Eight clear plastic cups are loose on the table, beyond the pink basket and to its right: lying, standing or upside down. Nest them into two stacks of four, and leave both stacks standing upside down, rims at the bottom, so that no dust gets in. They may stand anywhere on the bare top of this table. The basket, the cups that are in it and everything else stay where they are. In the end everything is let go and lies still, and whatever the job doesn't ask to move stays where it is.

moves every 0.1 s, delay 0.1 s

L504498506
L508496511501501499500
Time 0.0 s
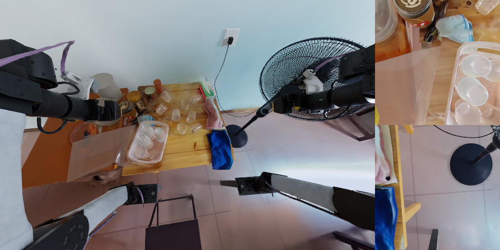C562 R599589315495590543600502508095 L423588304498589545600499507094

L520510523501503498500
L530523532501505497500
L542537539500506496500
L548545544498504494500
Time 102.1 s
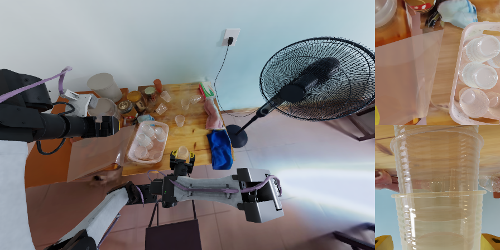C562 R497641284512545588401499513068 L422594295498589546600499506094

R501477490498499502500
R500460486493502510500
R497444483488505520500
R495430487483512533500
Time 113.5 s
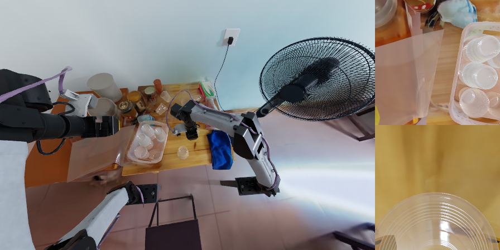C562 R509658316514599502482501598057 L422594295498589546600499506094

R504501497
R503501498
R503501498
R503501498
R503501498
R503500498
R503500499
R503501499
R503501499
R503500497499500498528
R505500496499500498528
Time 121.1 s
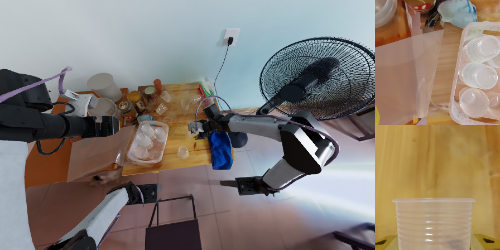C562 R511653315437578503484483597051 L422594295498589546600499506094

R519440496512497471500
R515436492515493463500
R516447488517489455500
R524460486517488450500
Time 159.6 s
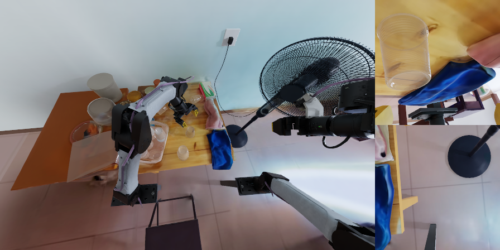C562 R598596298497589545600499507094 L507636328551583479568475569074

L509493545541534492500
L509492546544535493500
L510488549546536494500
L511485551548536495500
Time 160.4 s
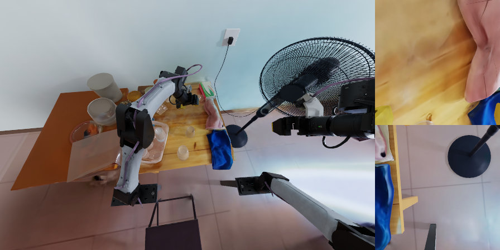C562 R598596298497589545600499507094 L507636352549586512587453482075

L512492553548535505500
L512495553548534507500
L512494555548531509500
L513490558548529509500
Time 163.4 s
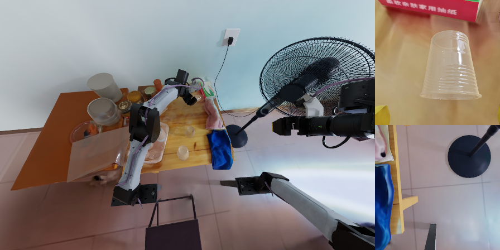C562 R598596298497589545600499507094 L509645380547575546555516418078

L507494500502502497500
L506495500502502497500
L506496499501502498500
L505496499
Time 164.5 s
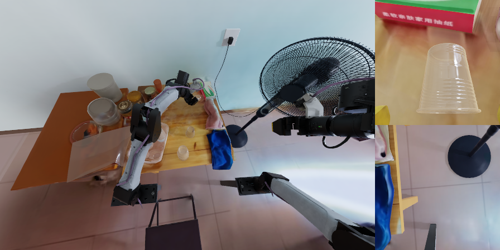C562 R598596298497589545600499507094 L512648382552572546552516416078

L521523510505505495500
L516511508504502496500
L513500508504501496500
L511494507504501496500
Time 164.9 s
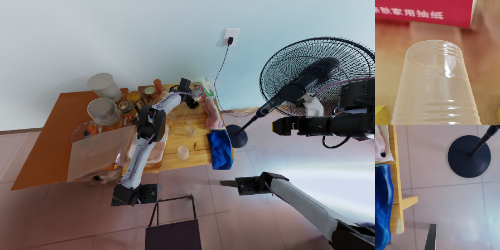C562 R598596298497589545600499507094 L517659384556570544549515414078

L509494506504501497500
L507497502502501497495
L507499500501501498495
L506499500501501498491
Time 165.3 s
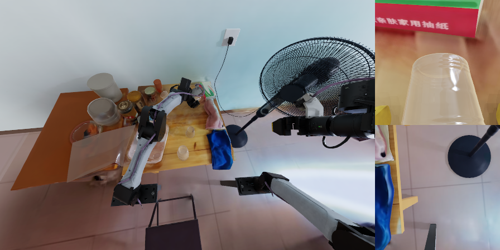C562 R598596298497589545600499507094 L518658385556568546549517415075

L506499500501501498491
L506498500501501498491
L506498500501501498491
L506498500501501498491
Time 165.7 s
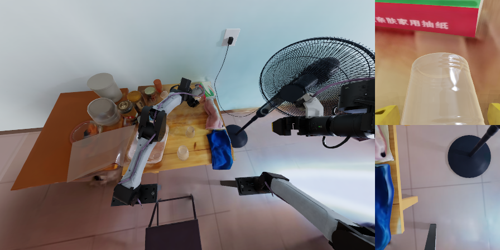C562 R598596298497589545600499507094 L518658385556568546549517415062

L506498500501501498491
L506498500501501498491
L506498500501501498495
L504498500501501498495
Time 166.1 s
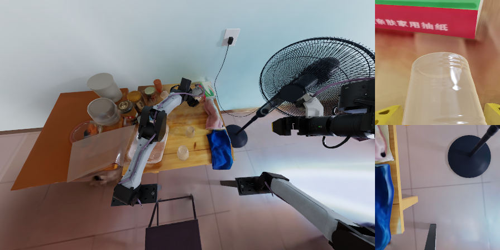C562 R598596298497589545600499507094 L518658386557568546549517415058

L497482498501500498495
L490466496502500498506
L486468492500499499500
L485469488499499500500
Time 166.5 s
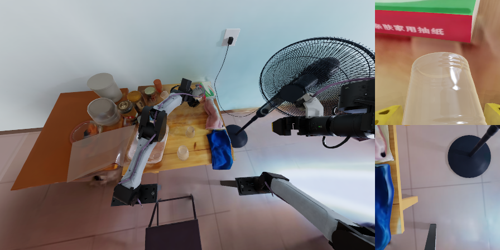C562 R598596298497589545600499507094 L519657384558567546548517414058

L487473493499499500500
L489480497
L491483499
L491484499
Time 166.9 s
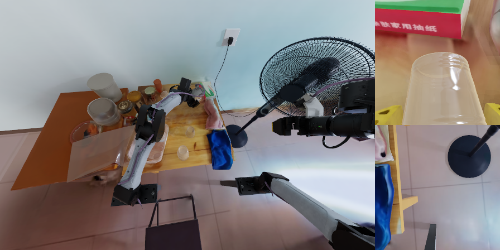C562 R598596298497589545600499507094 L518655382558568545548516414058

L491484499
L491484499
L491484499
L491484499
L492483499
L494483500
L498486501
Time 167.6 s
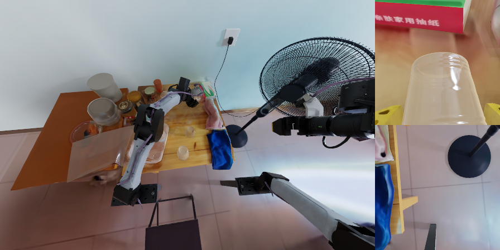C562 R598596298497589545600499507094 L516654382557569545549515414058

L500494499
hold
hold
hold
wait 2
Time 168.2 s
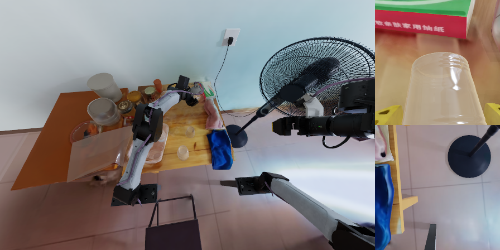C562 R598596298497589545600499507094 L515652382557568546549516414058

L501498499
L501497500
L501497500
L501498500
L501497500
L501497500
L501497500
L501498500
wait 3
L499496493499504501500
L497493485498508502500
L486497466497517504500
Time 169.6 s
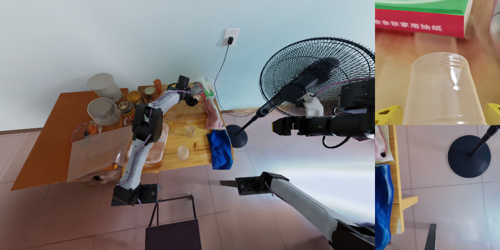C562 R598596298497589545600499507094 L515651381558569544548515413058

L475501451496524506500
L466505444496530504500
L463505445497534502500
L465508447497532498500
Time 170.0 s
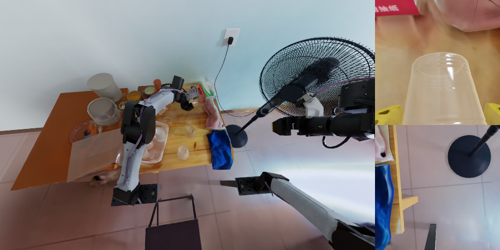C562 R598596298497589545600499507094 L508650367563573528528512405058

L467510446497529496500
L478515456497522495500
L488517468499516495500
L498521483500510496500
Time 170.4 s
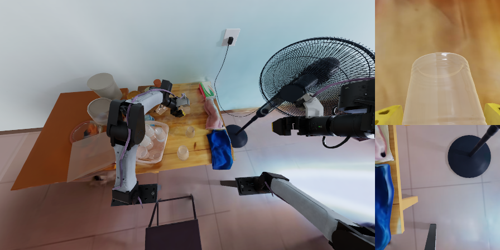C562 R598596298497589545600499507094 L496652354569572510506509401058

L502525490500506497500
L503514499503504498500
L503508503504502498500
L503506502502502498500
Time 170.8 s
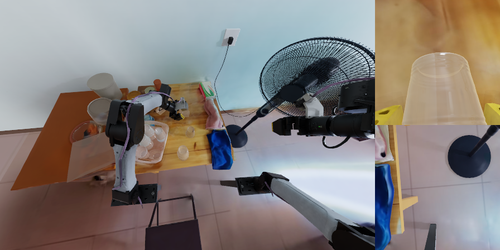C562 R598596298497589545600499507094 L496656351570571508501511401058

L502506500
L502506499
L502506498
L502506498
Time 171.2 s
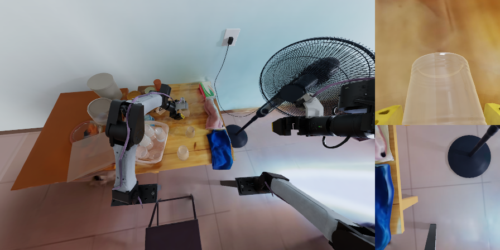C562 R598596298497589545600499507094 L496656352571570509500513401058

L502506498
L502506498
L502506498
L502507498
L502507498
L501506498
L501507498
L501507498
L501507498
L501507498
L501507498
L501507498
L501507498
L501507498
L501507499
L500507499
L500507499
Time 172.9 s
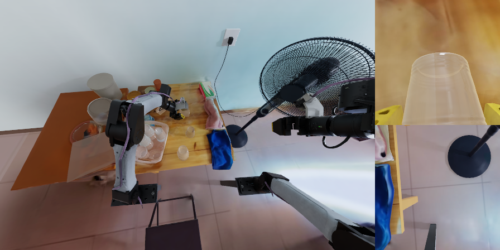C562 R598596298497589545600499507094 L497655352572569509499513401058

L500507499
L500508499
L500507499
L500507499
L500507499
L500508499
L500507499
L500507499
L500507499
L500507499
L500507499
L500507499
L500507499
L500507499
L500506499
L500503500
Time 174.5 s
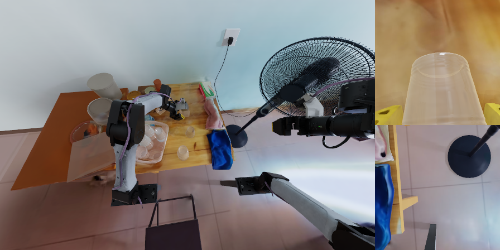C562 R598596298497589545600499507094 L497657351572569508499512401058

hold
hold
hold
R494497504501495500500 L500499500500500500522
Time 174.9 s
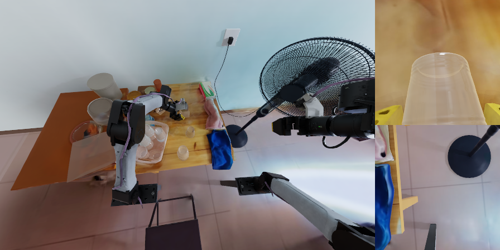C562 R598596298497589545600499507094 L497657351572569507499511401058

R487493509502490500500 L500500499499500500522
R473503519503481501500 L495485499500498500513
R460512529504474503500 L490471498500496500500
R449522536505468506500 L482450499499492502500
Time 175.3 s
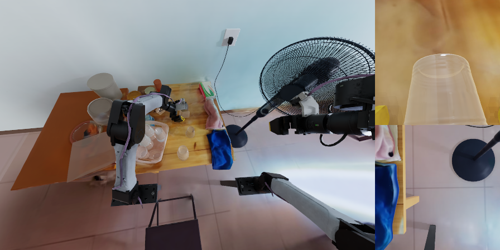C562 R594596301492589546598500517094 L496657351571570507499511401079

R443529540505465508500 L476428500499489503500
R440528543507464510500 L474408500500484505500
R437526544510463511500 L475398500501481506500
R436524543512463513495 L464418479496475508500
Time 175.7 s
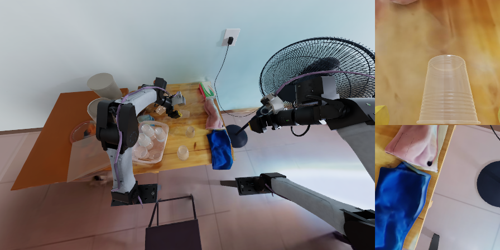C562 R577607311471587539587507549094 L491641352570571512508510401079

R435524542513462515495 L450443460490470510500
R435519544515463516491 L438464447485465510500
R434515545517463517493 L433474447484462510500
R433516543517464518492 L434475450487460510500
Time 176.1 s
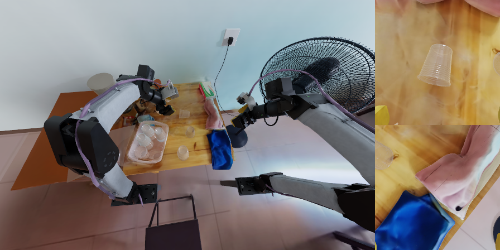C562 R559617323448580530563512577085 L478621341560576524532505405079

R433516541516464519495 L435473451489459509500
R433516541516466519492 L436472451490458508507
R433516541516467520494 L436472451491457507507
R435518538514470519500 L437475449491456507507
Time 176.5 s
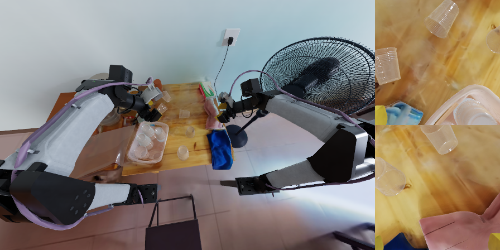C562 R540628336429569516533513593075 L460611326544582537564500423084

R437520536512472518500 L438477447491455506500
R444519530510477516500 L439474448494455505505
R450518525509481514500 L438470449496455505500
R463513515506486510500 L442472451497458504500
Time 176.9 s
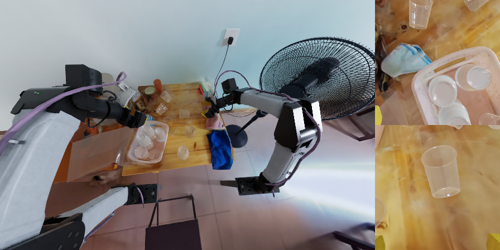C562 R522638348418557503508507599074 L442601312524585547590500456091

R472510510505490507500 L446473454498460504500
R483504506503494505500 L456480460497467503500
R489502505503496504500 L465487465496472501500
R493501502501497503500 L476495472495480500500
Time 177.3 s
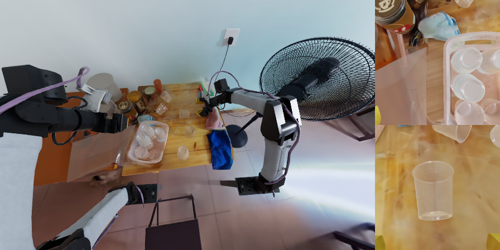C562 R515641352416553499500501600074 L427594300505587550600500490092

R494502500500498503500 L483499478495485500500
R495503499499498502500 L490498485498490501500
R495504498499498502500 L493496490500493502500
R495505497498498502500 L494494493501494503500
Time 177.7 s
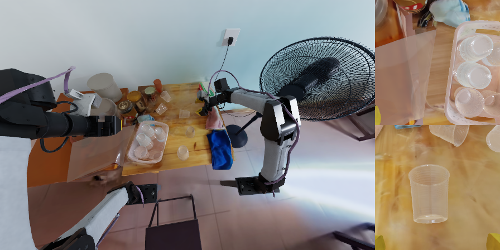C562 R514640353415553500500499600074 L424595296502589545600496502092

R495505497498498502500 L494494494501495503500
R495505497498498502500 L494494494502495504500
R496505497498498502500 L494494495502495504500
R496505497498497502500 L493494495502495504500
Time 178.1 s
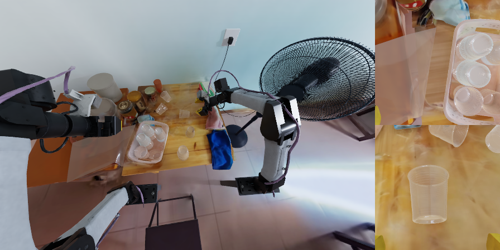C562 R514640354415553500500499600074 L424595295503590544600496503092

R496505496498497502500 L493494495502496504500
R496505496498498502500 L494494495502496504500
R496505496498498502500 L494494495502496504500
R496505496498498502500 L494494495502496504500
R496505496497498502500 L494494495502496504500
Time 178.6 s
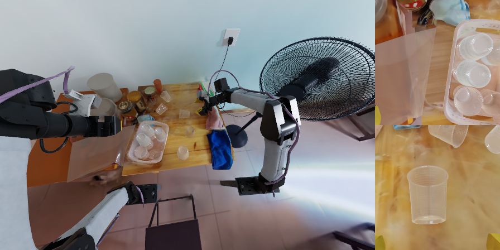C562 R514640354415552501500498600074 L424595295503590544600496503092

R496506496497498502500 L494494495502496504500
R496506496497498501500 L495494495502496504500
R497506496497498501500 L496495497502497503500
R497505496498498501500 L497497499
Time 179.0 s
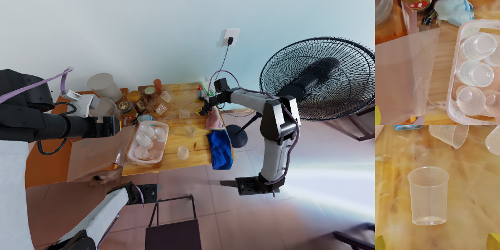C562 R514640354415552500499499600074 L423594294499589545600498505092

R497505496498498501500 L498499500
R497505497498498501500 L498499501
R497505497498498501500 L498499501
R497505496498498501500 L498499501
R497504496498498501500 L498499501
R497504496498498501500
R497504497498498501500
R497504497498498501500
R497504496498498501500
R491510496497498501500
R486515496497498501500
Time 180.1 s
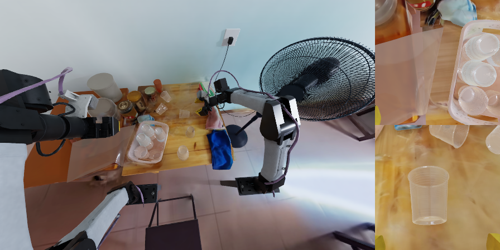C562 R514640354415552500499499600074 L422594294498589546600499506092

R476524494497497502500
R469530493497496502500
R466535494497496502500
R467537497498497501500
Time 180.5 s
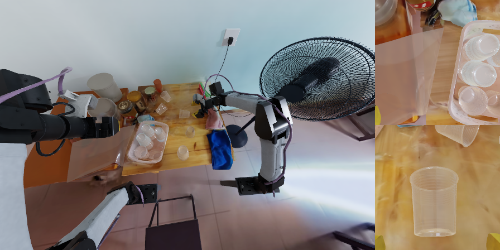C562 R507647351414552496496501600074 L422593294498589546600499506092

R473531501
R479524504
R485516506
R489512507
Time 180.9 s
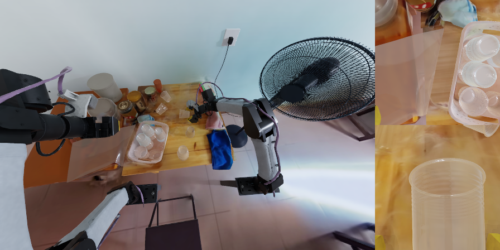C562 R499658349414551492493504600074 L422593294498589546600499506092

R491509506
R493509505
R495508504500502500495
R496507503500501499495
